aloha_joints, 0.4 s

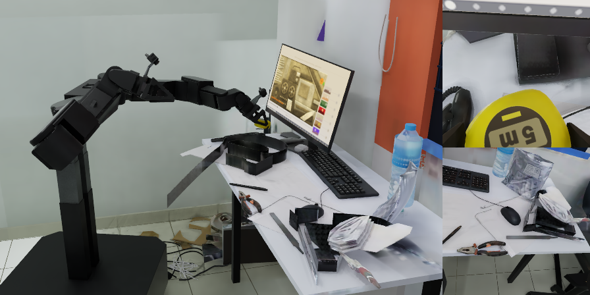R joints -103 74 62 -141 -67 -45 81, 348 -289 362, 94 2 -35, 14 -94 31, 99. L joints 80 -38 -81 86 70 76 -57, 610 323 111, 61 36 -71, 49 -87 -2, 71. Camera 660 -1700 725, -10 93 -34, 99 11 0
[1.402, -0.661, -1.422, 1.495, 1.223, 1.323, -0.998, 0.71, -1.806, 1.285, 1.088, -2.463, -1.175, -0.783, 1.408, 0.99]

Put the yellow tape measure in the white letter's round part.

[1.515, -0.519, -1.541, 1.335, 1.272, 1.363, -1.164, 0.30, -1.806, 1.285, 1.088, -2.463, -1.175, -0.783, 1.408, 0.99]
